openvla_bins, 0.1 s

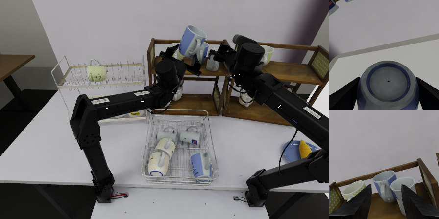R 231 -229 669, -4 -71 70, 94 20 26, 38. L 87 -234 696, 36 -83 42, -89 -44 -11, 71. Camera 704, 0 -76 -65

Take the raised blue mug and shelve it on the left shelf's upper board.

119 130 108 124 121 129 110 128 128 128 128 128 128 89
